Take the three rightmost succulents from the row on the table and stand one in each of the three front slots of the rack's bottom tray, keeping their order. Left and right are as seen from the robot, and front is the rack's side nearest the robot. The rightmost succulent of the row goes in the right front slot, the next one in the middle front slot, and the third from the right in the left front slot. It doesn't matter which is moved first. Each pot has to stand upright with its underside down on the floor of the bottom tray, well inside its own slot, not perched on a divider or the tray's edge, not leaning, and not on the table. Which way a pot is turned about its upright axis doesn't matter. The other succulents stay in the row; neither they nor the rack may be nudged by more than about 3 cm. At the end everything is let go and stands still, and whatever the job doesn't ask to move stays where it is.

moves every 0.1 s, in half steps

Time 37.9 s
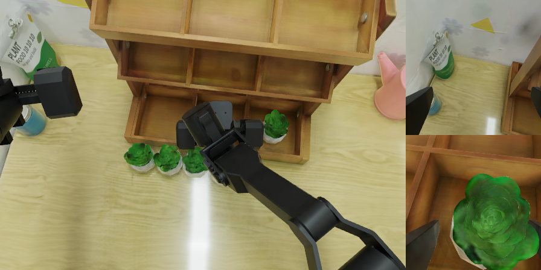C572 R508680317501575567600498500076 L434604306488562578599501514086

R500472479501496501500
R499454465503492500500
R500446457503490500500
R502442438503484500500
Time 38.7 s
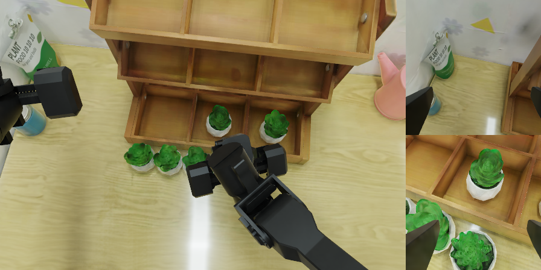C572 R512663291481574565596499529076 L434604306488562578599501514086

R525526418497458497500
R512538444499468499500
R502540464499474499500
R499524486500488500500
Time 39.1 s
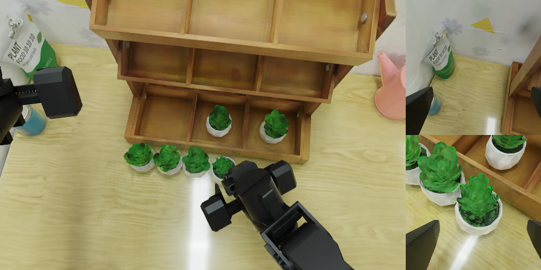C572 R515670280469575559588499548076 L434604306488562578599501514086

R501508496
hold
hold
hold
R494516510499498499500
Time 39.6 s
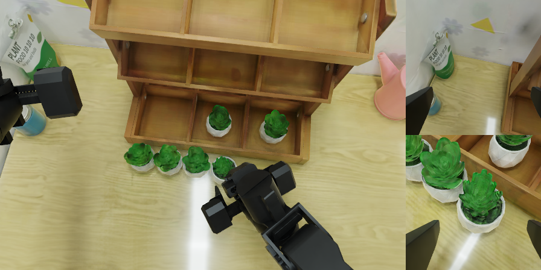C572 R515671280468575558587499549076 L434604306488562578599501514086

R489534522497496497500
R487538526497496497496
R486534525
R488530519499498499500
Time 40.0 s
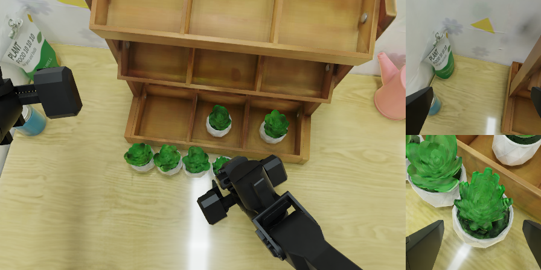C572 R512678285468576556586499550069 L434604306488562578599501514086

R488524519
R492520515499500499500
R495518512
R498508506499500499494
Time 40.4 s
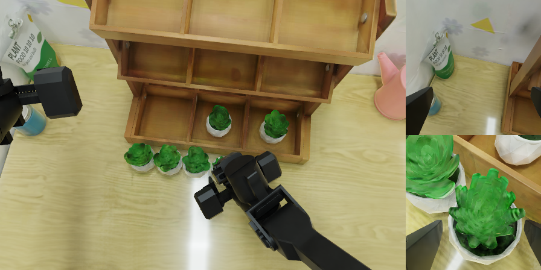C572 R511682287469577556586498550069 L434604306488562578599501514086

R497502503500500500494
R499500501499500501488
R500500500500500500488
R501500499500500500494
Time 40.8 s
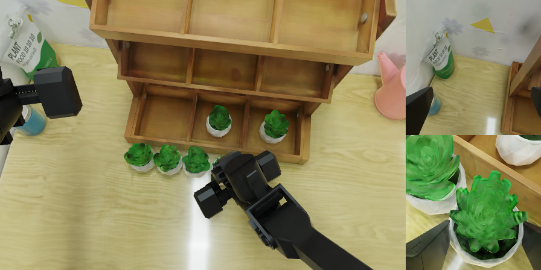C572 R511682288468577555586499551055 L434604306488562578599501514086

R500500500500500500489
R501500501500500500494
R500500500500500500494
R500500500500500500491
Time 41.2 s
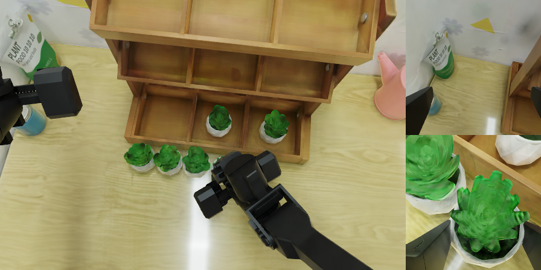C572 R511682288469577555586499551053 L434604306488562578599501514086

R500502500500500500494
R500500500500500500494
R500500500500500500494
R500502500500500500504
hold
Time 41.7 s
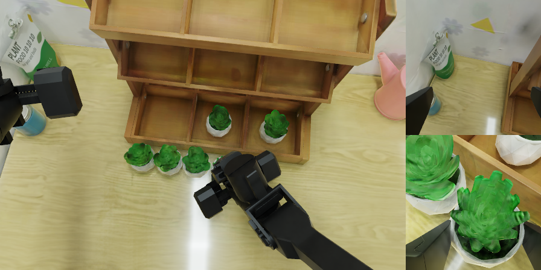C572 R511682288468577555586499551053 L434604306488562578599501514086

hold
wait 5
R503484500
R504468498
R500446503
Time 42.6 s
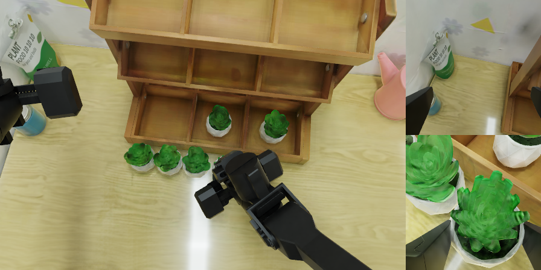C572 R511678287469578555586499550053 L434604306488562578599501514086

R499434504
R492420512501502501500
R488412519501506501500
R462426546503514503500
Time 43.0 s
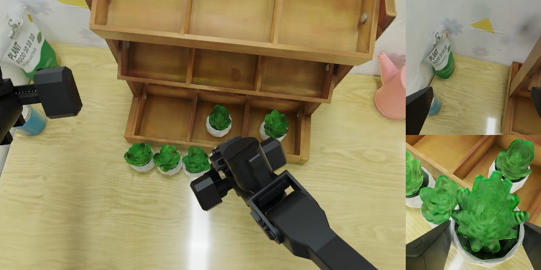C572 R509663291470577556588499548053 L434604306488562578599501514086

R439448566504520504500
R415480569506524502500
R404498562506524502500
R406512548503522503500
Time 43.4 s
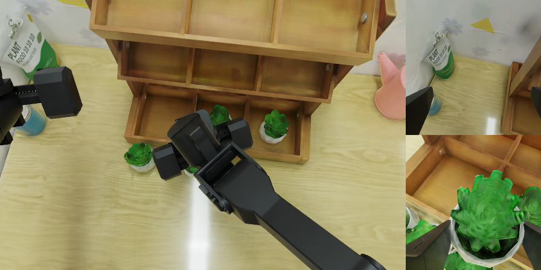C572 R492661303479575563594498534053 L434604306488562578599501514086

R413514538503520503500
R431512524503516503500
R443506519503512503500
R471502512501506501500
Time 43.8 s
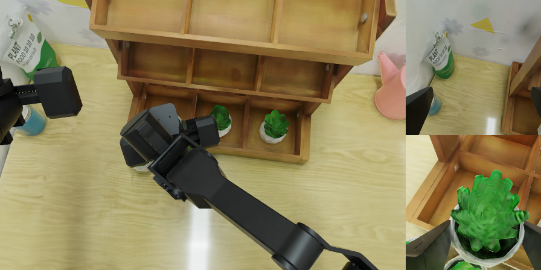C572 R479664308484574565597499525053 L434604306488562578599501514086

R490498505
R499496501
hold
hold
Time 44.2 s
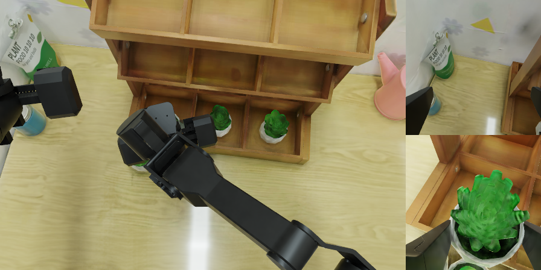C572 R479664308485574566597499524053 L434604306488562578599501514086

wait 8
R492510512
R486518528501502501500
R484528534
R484530534500504500500
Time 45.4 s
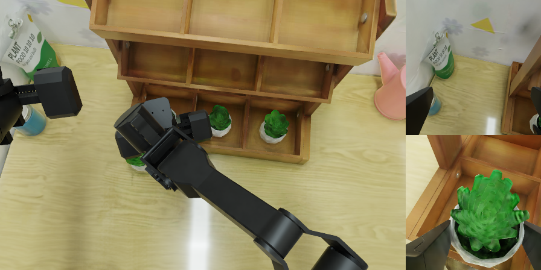C572 R476668313485573566597499523053 L434604306488562578599501514086

R488528532499506499500
R492528530497506500500
R496528526494508500500
R500528521493508499500
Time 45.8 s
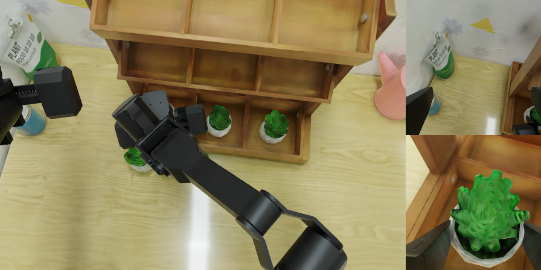C572 R475674319489575565598499519053 L434604306488562578599501514086

R501526517494508500500
R501526514496506499500
R500522508
R500518506
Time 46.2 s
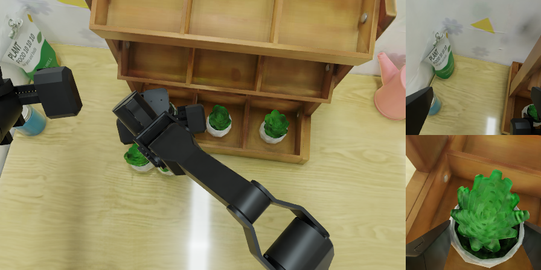C572 R475678321491577564599498515053 L434604306488562578599501514086

R500518503
R500514503497502500500
R501508501500502500524
R500502500500500500524
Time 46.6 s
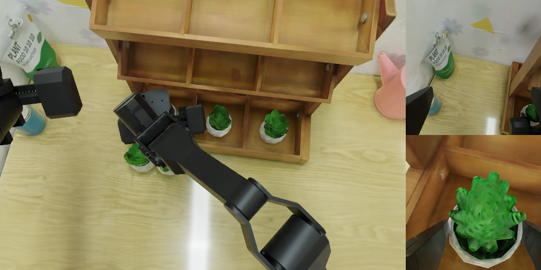C572 R475680322492577564599499515070 L434604306488562578599501514086

R501504499500500500516
hold
hold
hold
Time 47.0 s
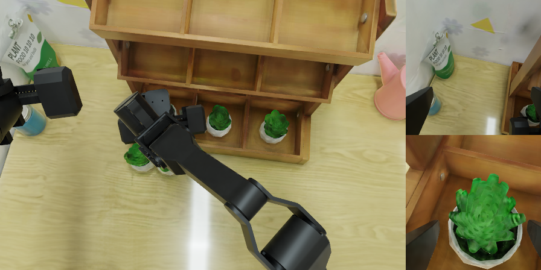C572 R475680322492576564599499514076 L434604306488562578599501514086

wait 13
R499488489500498500500
R500472482500496500500
R504456466501492501500
R507448456503490500500
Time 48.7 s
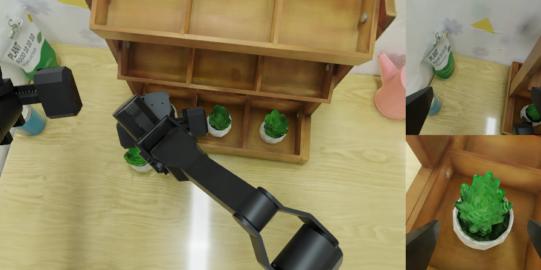C572 R476674317489576564598499518076 L434604306488562578599501514086

R511438440503488500500
R510434429503486500500
R514440430503486500500
R513444434504486501500
